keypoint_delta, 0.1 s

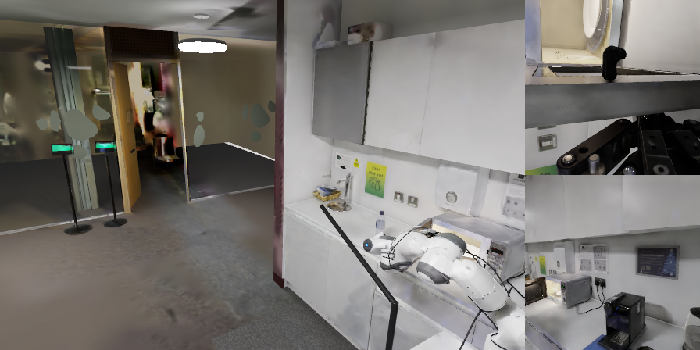R 822 933 1639, 80 37 48, -27 93 -27, 0. Camera 1060, 0 27 96, 100 0 0

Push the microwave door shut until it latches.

R529496449498504503501503498
